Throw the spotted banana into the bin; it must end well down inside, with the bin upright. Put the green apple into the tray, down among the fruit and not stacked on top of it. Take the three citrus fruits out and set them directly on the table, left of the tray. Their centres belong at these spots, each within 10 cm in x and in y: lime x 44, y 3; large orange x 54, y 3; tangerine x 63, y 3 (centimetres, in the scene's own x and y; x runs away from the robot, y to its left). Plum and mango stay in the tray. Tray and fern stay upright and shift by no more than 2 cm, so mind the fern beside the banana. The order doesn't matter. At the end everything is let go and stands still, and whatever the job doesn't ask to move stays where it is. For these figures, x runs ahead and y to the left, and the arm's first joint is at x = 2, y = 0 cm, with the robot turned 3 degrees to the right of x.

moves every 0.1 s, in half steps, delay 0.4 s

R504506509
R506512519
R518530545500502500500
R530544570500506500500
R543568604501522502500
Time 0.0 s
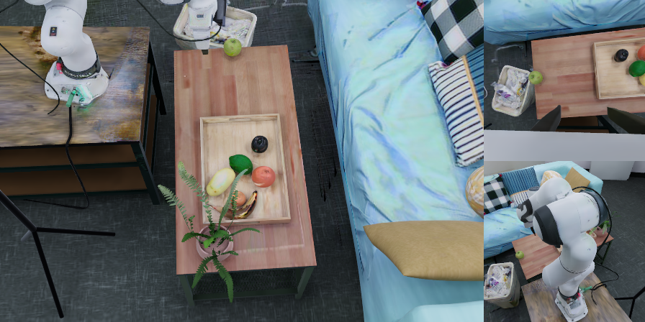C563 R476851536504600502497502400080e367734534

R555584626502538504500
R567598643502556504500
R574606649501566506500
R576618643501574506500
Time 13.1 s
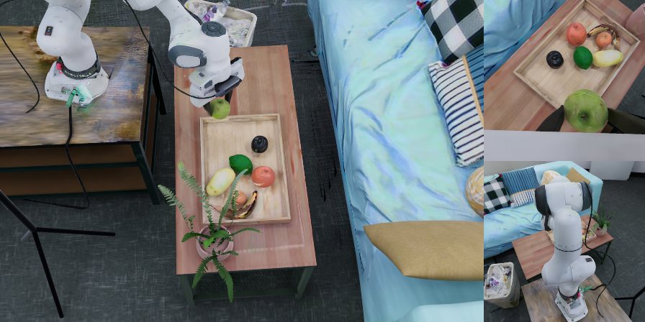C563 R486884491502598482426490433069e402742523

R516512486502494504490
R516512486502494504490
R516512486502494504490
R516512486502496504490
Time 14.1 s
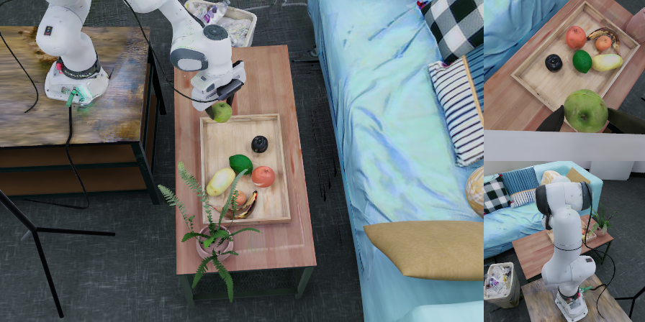C563 R487885488502598482427489433069e403742523

R510508493
R509508496
R505506498
R503504501
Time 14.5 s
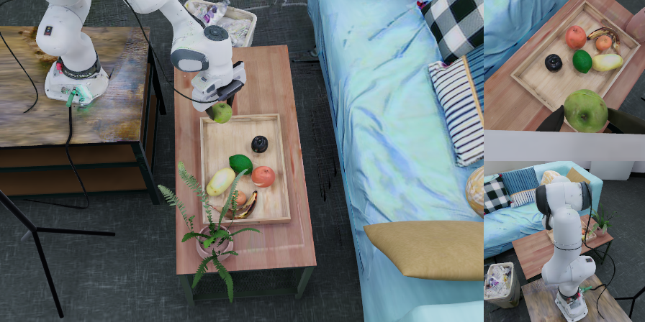C563 R487885488502598482427489432069e404743522

hold
hold
hold
hold
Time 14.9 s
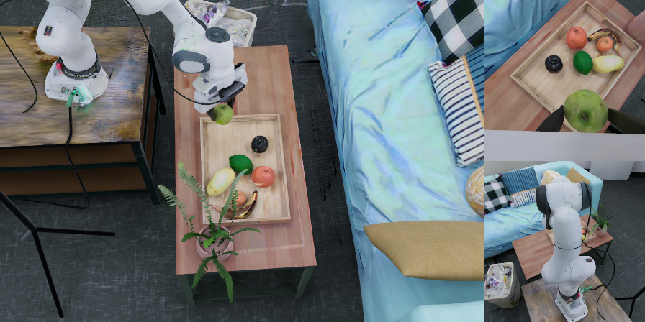C563 R488886487502598482428489432069e405743522

hold
hold
hold
hold
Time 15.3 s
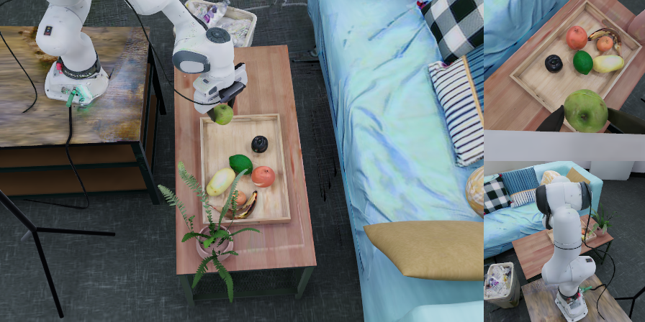C563 R488886487501598482428489432069e405743522

hold
hold
R502512499
R502522499504498500490
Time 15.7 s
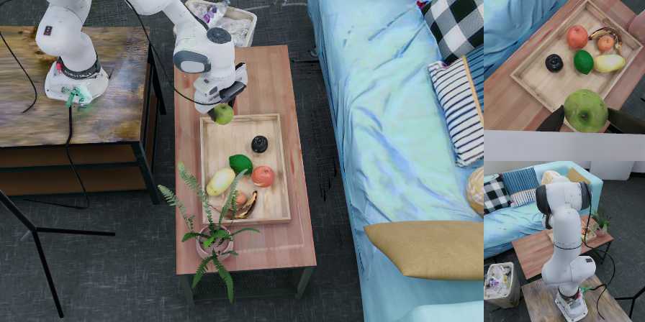C563 R488886488501599483428489432069e406744522

R504556498513496500490
R507586497522494501490
R512616492524494500490
R516638491526494499490
R516630491516496497490
R516614493509498496490
R515584495
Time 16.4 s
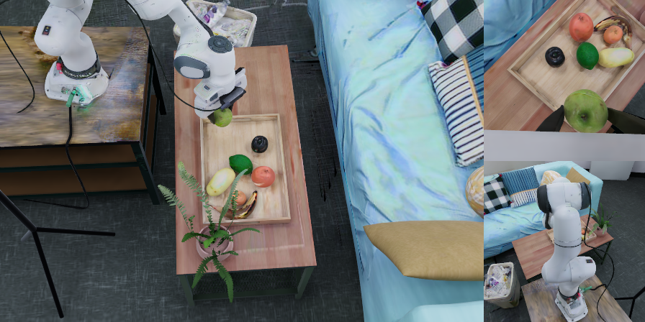C563 R487893488499600491429493430069e410747519

R517560499
R515536500
R512522497
R509510496
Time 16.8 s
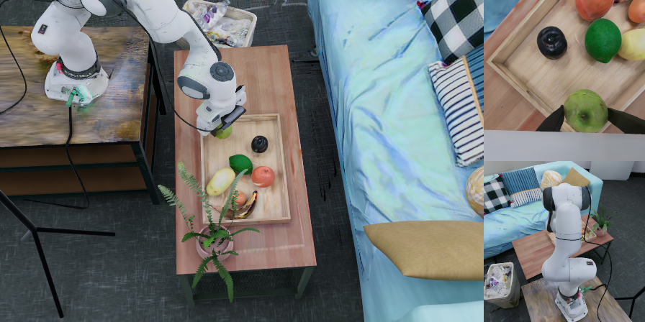C563 R487913487497600501431499428069e421757511

R507504497
R507502497
R505502498
R504502498
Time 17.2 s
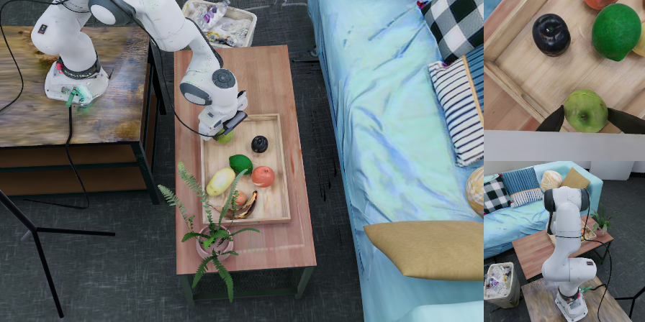C563 R488917488498600501431499428069e425761509

R504502498
R504502498
R503502497
R503502497
R503502497
R503502497
R503502497
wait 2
R496502500
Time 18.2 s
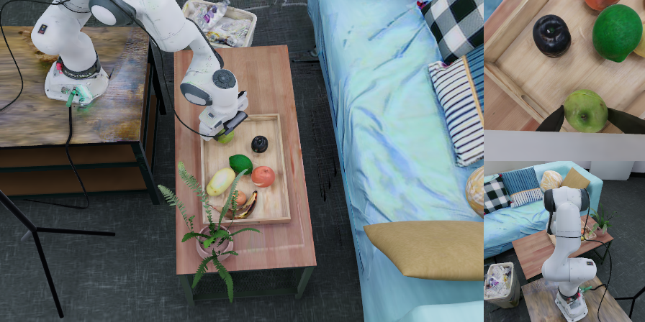C563 R489917488498600501431500428069e425761509

R496500500
R494500501
R494500501
R494500501
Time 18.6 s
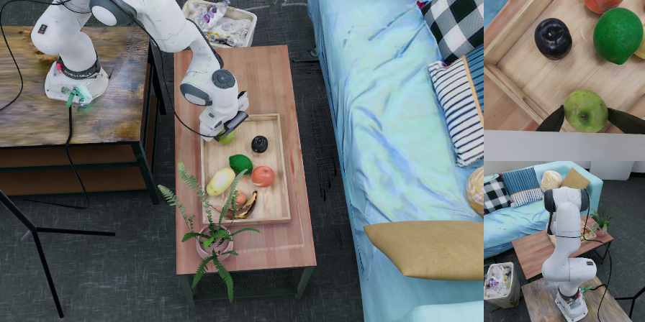C563 R490917487500600501431500428069e426762509

R494500501
R494500501
R494500501
R494500501
R494500501
R494500501
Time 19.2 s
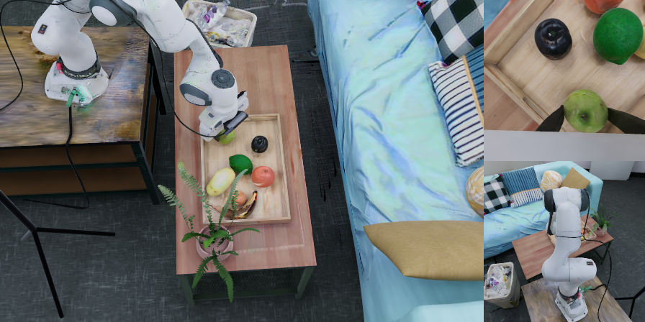C563 R490918487500600500431500428069e426762509

R494500501499500503514
R494500501499500503512
R496500500499500503510
hold
R505496502
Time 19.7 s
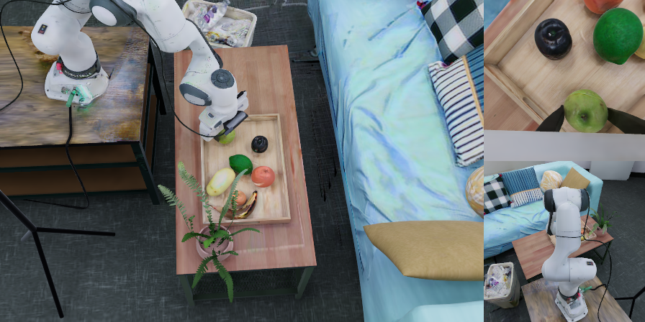C563 R490918487500600500431501428069e426762509

R505496502
R505496502
R505496502
R504484500
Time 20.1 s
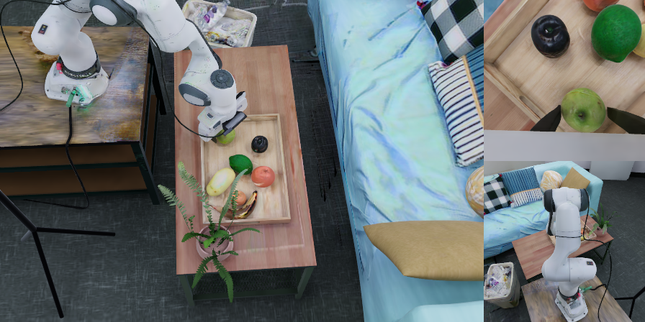C563 R489918487500600500431500428079e425761510

R504474500
R504442498
R502412499
R506388480501492502500
R511374462501482502500
R520396429503456501500
R532424402503432501500
R543464386503418503500
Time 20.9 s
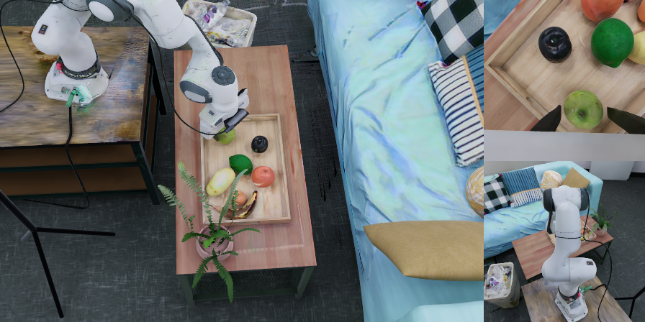C563 R491912487500600499431500427079e423759510

R551494380503412503500
R551518395502430504500
R551536409502446504500
R543546434502468504500
